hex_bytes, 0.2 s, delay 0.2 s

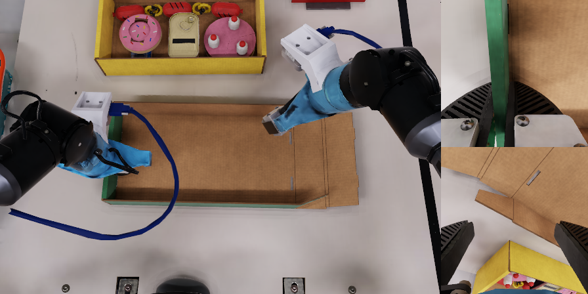R 129 610 249, -20 94 26, -82 -2 -58, 95. L -195 665 146, 0 100 5, 100 0 -2, 10. Camera 834, -1 96 27, 100 1 0

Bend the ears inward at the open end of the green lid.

8267D07ED7C37FD72E00F800800800800800800FFF
